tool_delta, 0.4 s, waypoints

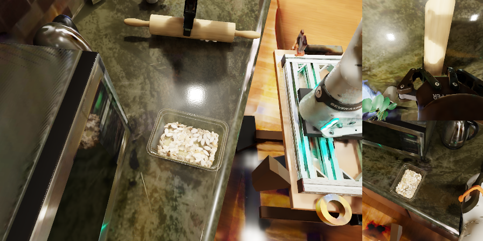R 14 565 622, -10 99 -11, -10 -12 -99, 59. Camera 606, -1 89 46, 100 1 0

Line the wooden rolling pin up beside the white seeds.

R486485505449500502460
